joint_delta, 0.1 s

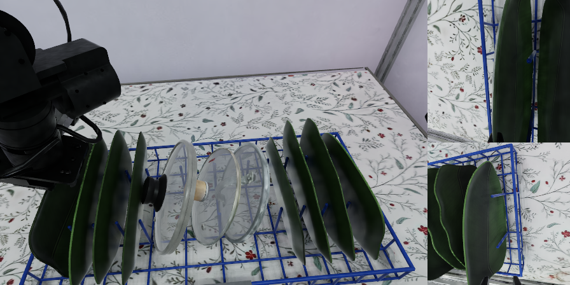R joints 8 83 89 -80 -15 16, 280 -314 247, 23 29 -93, -7 -95 -31, 19. L joints -42 106 95 -85 -21 -39, 278 230 166, 18 33 -93, -4 -94 -34, 2. Camera 37 -11 486, 69 -1 -73, -6 -100 -3

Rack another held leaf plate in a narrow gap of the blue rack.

R500500500500500500501 L507501494494526511498
